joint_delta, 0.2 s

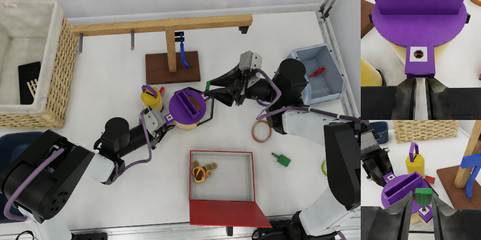R joints 6 108 47 56 -69 -4, 385 -102 158, 28 96 -1, 96 -28 0, 24. L joints -32 118 32 70 29 7, 327 18 39, 48 -85 -23, -87 -49 1, 8. Camera 68 -4 811, 33 -1 -94, -7 -100 -1

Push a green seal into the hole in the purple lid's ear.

R503512497515508499476 L500500500500500500492
